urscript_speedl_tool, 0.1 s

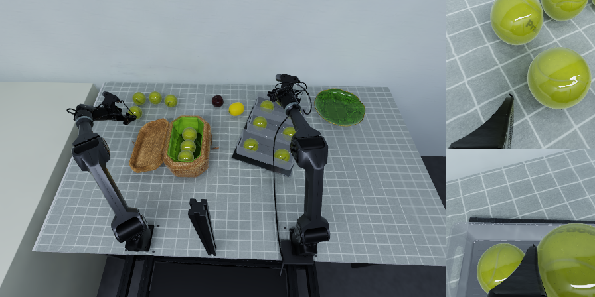R 275 810 763, 23 75 62, 94 -1 -34, 61. L -474 871 726, 39 72 58, 86 -5 -51, 91. Camera 934, -1 86 52, 100 1 0

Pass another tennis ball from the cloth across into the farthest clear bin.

speedl(in_tool([-0.055, 0.001, 0.059, 0.00, 0.00, 0.00]), a=5) # right
rq_move(178) # right
speedl(in_tool([0.000, 0.004, 0.103, 0.00, 0.00, 0.00]), a=5) # left
rq_move(21) # left
